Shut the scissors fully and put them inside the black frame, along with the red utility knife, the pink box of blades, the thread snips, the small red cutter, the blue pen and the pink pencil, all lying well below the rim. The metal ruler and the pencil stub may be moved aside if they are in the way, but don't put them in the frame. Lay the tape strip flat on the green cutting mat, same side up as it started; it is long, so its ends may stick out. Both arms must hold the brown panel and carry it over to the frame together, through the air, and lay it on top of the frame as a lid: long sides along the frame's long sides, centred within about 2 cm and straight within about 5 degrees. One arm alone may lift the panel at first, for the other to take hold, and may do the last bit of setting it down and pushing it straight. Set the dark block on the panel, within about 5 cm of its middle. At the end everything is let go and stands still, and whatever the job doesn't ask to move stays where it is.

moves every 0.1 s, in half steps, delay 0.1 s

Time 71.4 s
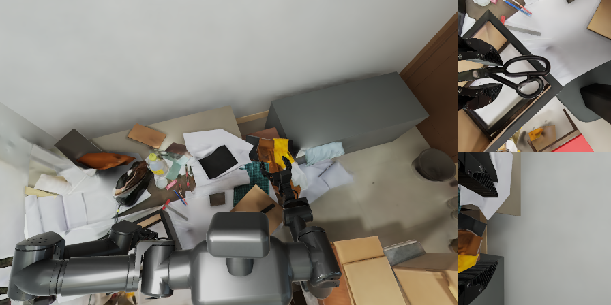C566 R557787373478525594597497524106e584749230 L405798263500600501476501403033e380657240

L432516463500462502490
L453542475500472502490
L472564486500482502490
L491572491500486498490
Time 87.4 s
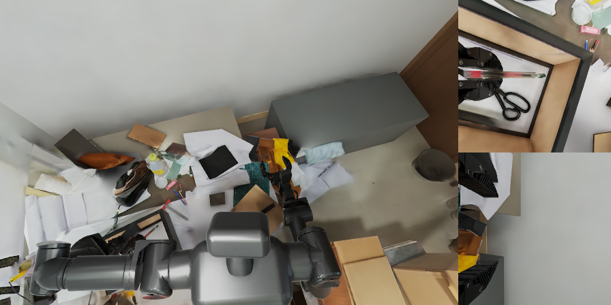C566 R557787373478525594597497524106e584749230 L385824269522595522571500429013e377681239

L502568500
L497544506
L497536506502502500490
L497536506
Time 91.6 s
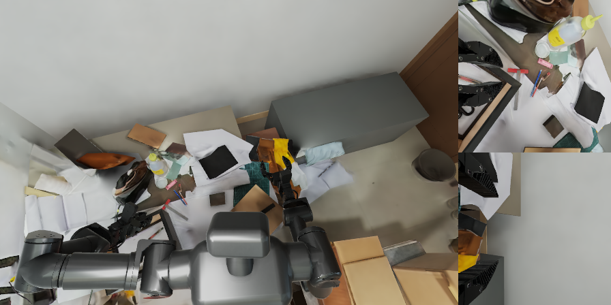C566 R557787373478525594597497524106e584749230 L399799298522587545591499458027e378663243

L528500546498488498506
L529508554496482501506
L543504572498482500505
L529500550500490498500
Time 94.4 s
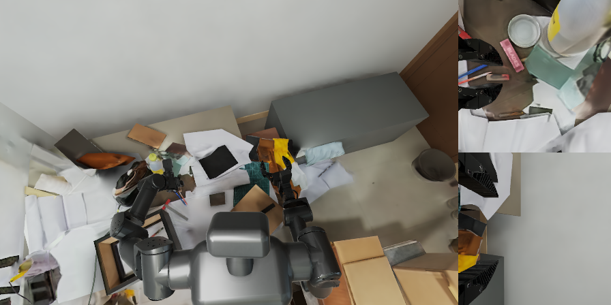C566 R557787373478525594597497524106e584749230 L422837346496598519597499525032e408733269

L505508505498498500500
L505506507
L505508507498498500500
L505508505
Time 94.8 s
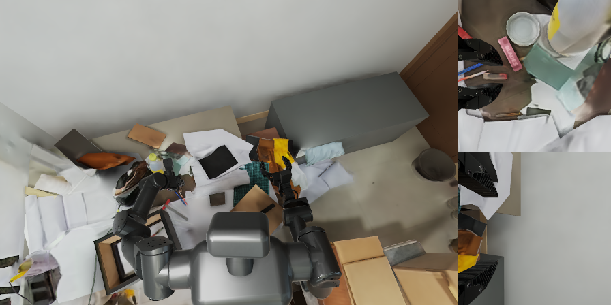C566 R557787373478525594597497524106e584749230 L422839347496598517596500527032e410734271

L505504505
hold
hold
hold
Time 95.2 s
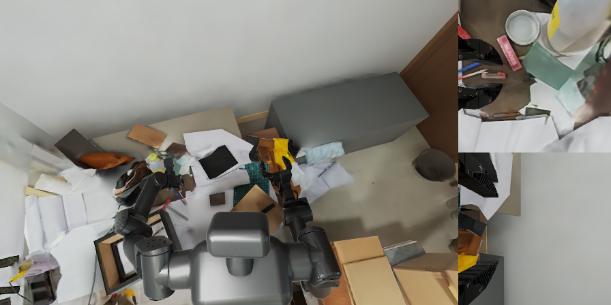C566 R557787373478525594597497524106e584749230 L423840348496598517596500527032e411734272

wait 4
L500504498
L500508498
L500510498
L500508498
L500508500
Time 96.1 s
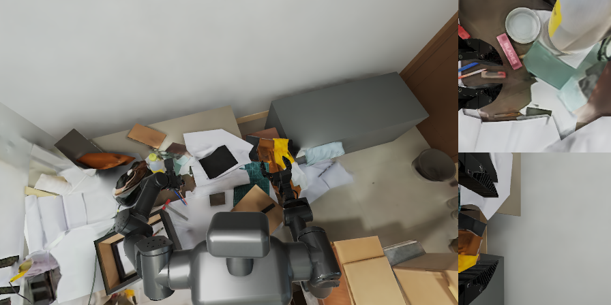C566 R557787373478525594597497524106e584749230 L423841347496598517596500527032e412734272

L500508500
L500510498498502500500
L500508498
L500508500
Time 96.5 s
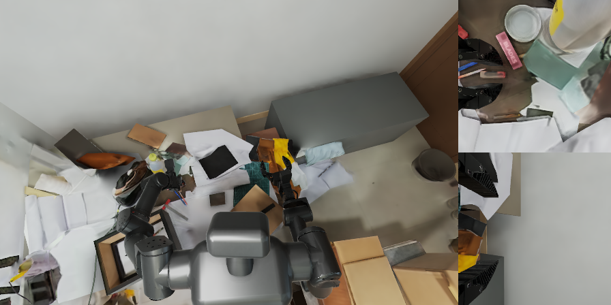C566 R557787373478525594597497524106e584749230 L423843347496599516597500526032e413734273

L500508500
L500510500
L500506500
L500506498
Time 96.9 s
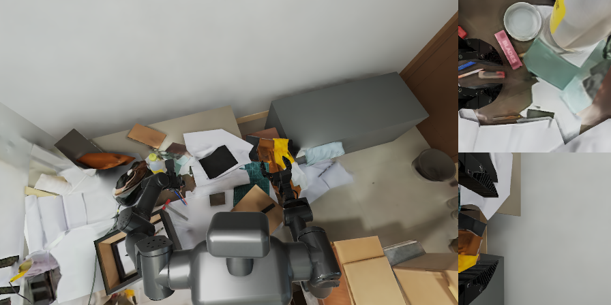C566 R557787373478525594597497524106e584749230 L423845347496599516597500526032e413734274

L500508500
L500506500
L500506500
L498508502
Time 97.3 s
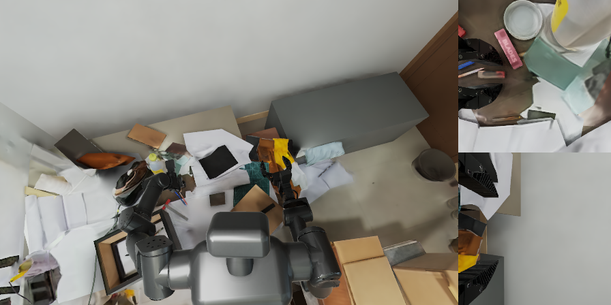C566 R557787373478525594597497524106e584749230 L423846347496599516597500526032e414735274

L500506500500500500468
L500500500500500500468
L500500500500500500476
L500500500500500500487
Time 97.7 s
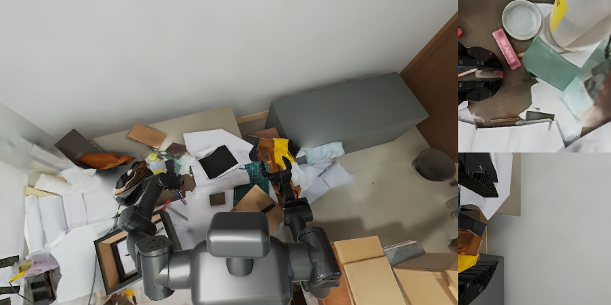C566 R557787373478525594597497524106e584749230 L423846348496599517597500526014e413734274

L500500500500500500487
L500500500500500500487
L497468492500504500490
L496436485500508500490
L483408476502516500490
L485396464502524500490
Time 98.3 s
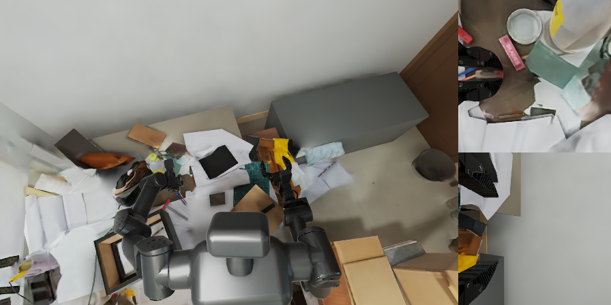C566 R557787373478525594597497524106e584749230 L422836344497599516598499520014e407731269

L478392455502526502490
L482394455502526500490
L476402442500528500490e443452446
L471410431500530502490e442442440
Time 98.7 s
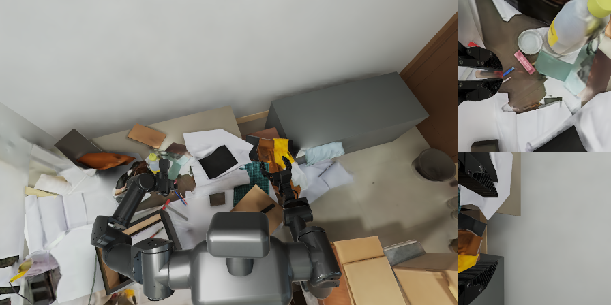C566 R557787373478525594597497524106e584749230 L418815334500599517600500501014e393721259

L473438430502526500490
L475458434502522502490
L477470432500520502490
L486480456500514500490
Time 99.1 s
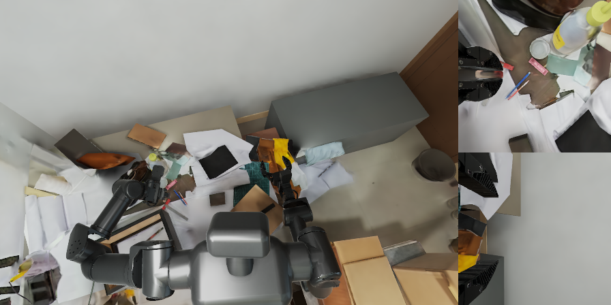C566 R557787373478525594597497524106e584749230 L414805321504598517599499484015e384709249

L480490453500512502490
L480494441500516500490
L472492426498518502490
L483496447498512502490
